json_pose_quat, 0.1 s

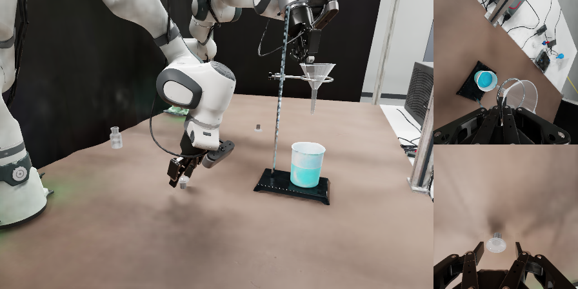R 332 -255 33, -40 5 -91, -17 -99 2, 64. L 646 -81 343, 33 -44 -83, 50 -67 55, 3. Camera 712 -914 430, -35 87 -36, 93 37 0
{"right": {"position": [0.332, -0.255, 0.033], "rotation": [0.009, -0.975, 0.084, 0.207], "gripper": 0.064}, "left": {"position": [0.646, -0.081, 0.343], "rotation": [0.273, 0.910, 0.300, 0.089], "gripper": 0.003}}

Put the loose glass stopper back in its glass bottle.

{"right": {"position": [0.336, -0.251, 0.025], "rotation": [0.014, -0.974, 0.081, 0.212]}, "left": {"position": [0.650, -0.086, 0.340], "rotation": [0.273, 0.910, 0.299, 0.089], "gripper": 0.000}}
